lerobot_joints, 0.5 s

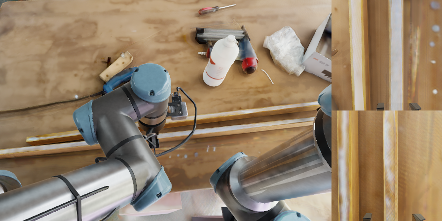R joints 30 -87 127 -130 -90 -152, 326 -588 69, 0 0 -100, -100 -4 0, 47. L joints 27 -89 129 -130 -90 -155, 305 -11 69, -1 0 -100, -100 -4 1, 30. Camera 76 5 755, 40 -9 -91, -9 -99 6
{"right_j1.pos": 29.9, "right_j2.pos": -86.9, "right_j3.pos": 127.3, "right_j4.pos": -130.3, "right_j5.pos": -90.1, "right_j6.pos": -151.9, "right_grip.pos": 54, "left_j1.pos": 27.0, "left_j2.pos": -88.9, "left_j3.pos": 129.3, "left_j4.pos": -130.2, "left_j5.pos": -90.1, "left_j6.pos": -154.8, "left_grip.pos": 35}

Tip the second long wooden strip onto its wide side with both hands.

{"right_j1.pos": 29.8, "right_j2.pos": -82.5, "right_j3.pos": 130.0, "right_j4.pos": -137.4, "right_j5.pos": -90.1, "right_j6.pos": -152.1, "right_grip.pos": 49, "left_j1.pos": 26.8, "left_j2.pos": -84.4, "left_j3.pos": 132.3, "left_j4.pos": -137.7, "left_j5.pos": -90.1, "left_j6.pos": -155.1, "left_grip.pos": 31}
